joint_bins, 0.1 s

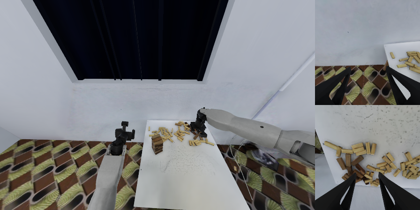R joints -69 -51 89 87 37 51 62, 615 -257 131, 3 -1 -100, -5 100 -1, 55. L joints -8 10 4 -116 1 46 1, 581 303 187, 89 8 -46, 1 -99 -15, 89. Torso joints -485. Base. Camera 154 61 769, 79 1 -61, 1 -100 0

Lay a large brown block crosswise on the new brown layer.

132 124 126 123 139 128 117 160 128 128 128 128 128 128 128 252 128 128 128 128
